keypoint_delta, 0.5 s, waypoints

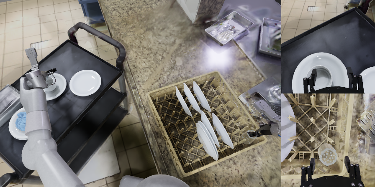R 586 880 278, -1 95 31, 88 -14 45, 66. L -547 852 617, -31 68 67, 91 -1 42, 69. Camera 1041, 0 87 49, 100 0 0

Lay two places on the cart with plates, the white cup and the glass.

R510565495502498502493500500 L500500500504500502496500498
